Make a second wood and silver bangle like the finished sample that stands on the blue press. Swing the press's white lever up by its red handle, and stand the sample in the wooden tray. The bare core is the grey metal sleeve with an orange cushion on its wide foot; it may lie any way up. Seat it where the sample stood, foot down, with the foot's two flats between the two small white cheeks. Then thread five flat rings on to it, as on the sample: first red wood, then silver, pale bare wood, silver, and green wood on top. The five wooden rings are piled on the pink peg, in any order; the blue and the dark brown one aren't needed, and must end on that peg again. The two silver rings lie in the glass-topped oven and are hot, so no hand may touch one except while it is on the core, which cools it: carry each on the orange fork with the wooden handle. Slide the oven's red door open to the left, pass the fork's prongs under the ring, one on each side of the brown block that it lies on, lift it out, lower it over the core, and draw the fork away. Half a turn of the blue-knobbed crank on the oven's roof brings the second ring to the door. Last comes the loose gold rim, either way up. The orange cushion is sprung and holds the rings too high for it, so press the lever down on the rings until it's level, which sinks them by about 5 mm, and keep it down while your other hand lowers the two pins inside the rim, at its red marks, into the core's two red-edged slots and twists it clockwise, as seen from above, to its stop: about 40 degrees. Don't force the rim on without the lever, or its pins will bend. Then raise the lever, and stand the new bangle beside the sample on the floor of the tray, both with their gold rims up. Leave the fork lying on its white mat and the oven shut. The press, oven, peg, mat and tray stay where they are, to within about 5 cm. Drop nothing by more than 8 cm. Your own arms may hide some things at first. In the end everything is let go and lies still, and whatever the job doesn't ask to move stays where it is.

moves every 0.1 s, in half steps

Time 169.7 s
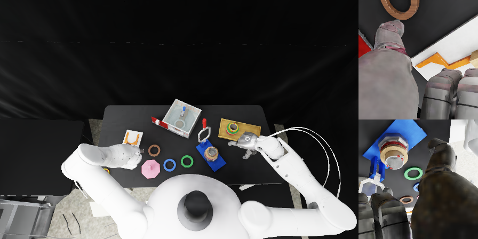C563 R581763338500600501566501425084e638701255 L429800347532594508410528532084e411681300

L424498473501462507500e484492479
L446498479501474504500e489496486
L469498486501484502500e493496491
L489500496e498500497
hold
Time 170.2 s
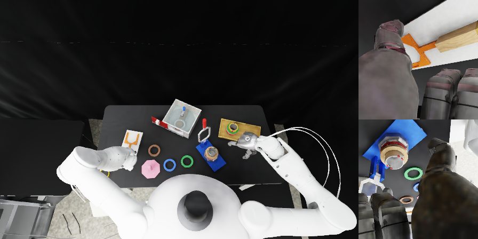C563 R581763338500600501566501425084e638701255 L419800343528595513405526516084e409680297

hold
hold
hold
L492508503500500500490
L485518507500500500490
L490514503e514504517
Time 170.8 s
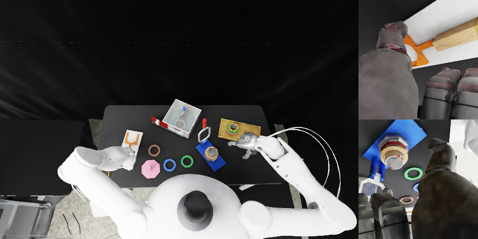C563 R581763338500600501566501425084e638701255 L417802344528595514405526515077e409681298

L491514502500500500489e518502519
L488518507498502501489
L490516503
L491514505500500500490
L486520505500500500489
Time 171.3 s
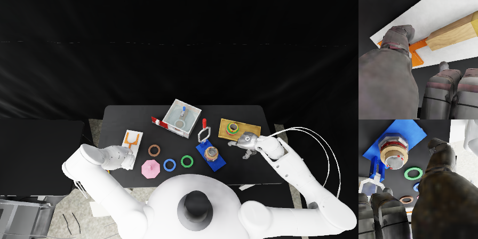C563 R581763338500600501566501425084e638701255 L414806345527595513404525516056e411684301

L490516503
L496516501500500500490
L496522501500500500489e508516514
L496522501e510514513
L498520501500502500491
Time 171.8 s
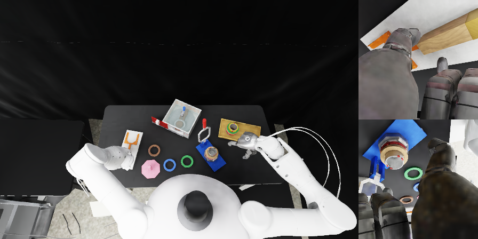C563 R581763338500600501566501425084e638701255 L412811346527595513404525516040e412688303

L500520500500500500490
L502520499
L502518499
L500512500
L501504502500500500492
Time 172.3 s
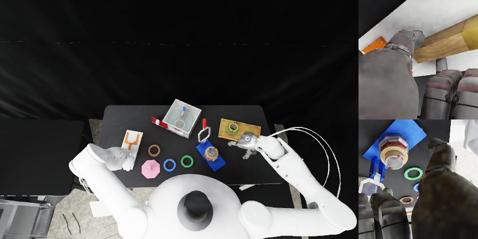C563 R581763338500600501566501425085e638701255 L412816346527595513404525515030e412692304

L503502500502500499492
hold
hold
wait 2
L500500500500500500491
L500500500500500500491
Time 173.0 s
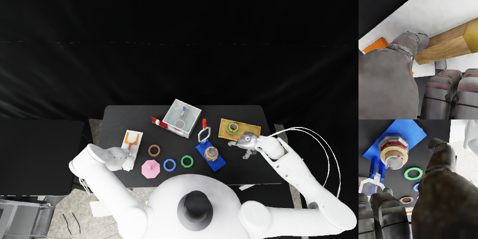C563 R581763338500600501566501425085e638701255 L412816346527595514404525516019e412692304

hold
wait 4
L500488500
L500476500
L498476501
L498476501
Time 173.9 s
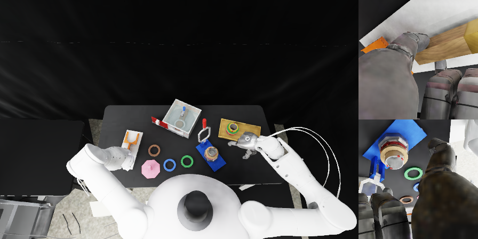C563 R581763338500600501566501425085e638701255 L412812346527595514404525515019e412688303

L498474501
L500478503
L500490503e508488504
Le506494505
hold
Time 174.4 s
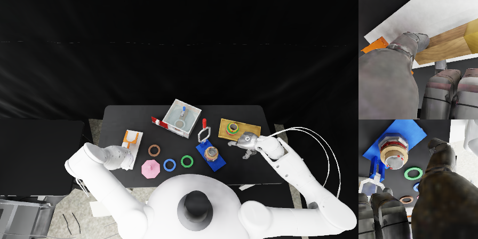C563 R581763338500600501566501425085e638701255 L412808346527595514404525515019e413685303

hold
hold
L513496507500502500500e509496508
L553490522502508499500e532492525
L599486537504512499500e560486545
L638484537504516499500e587486556
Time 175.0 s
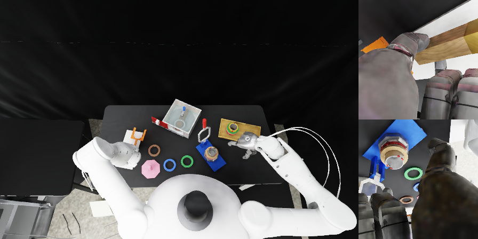C563 R581763338500600501566501425085e638701255 L428806351529595514406526522019e422683309

L664488522502520499500e607486559
L671494498500522500500e619490552
L661500476500522503500e620494541
L635504461498520504500e611498528
L599506458495516504500e588500515
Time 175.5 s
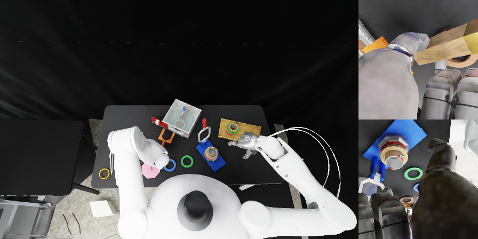C563 R581763338500600501566501425085e638701255 L468805347530595508411525538019e450681320

L559504472497512502500e553500507
L521502488e520500502
hold
hold
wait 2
L503506510
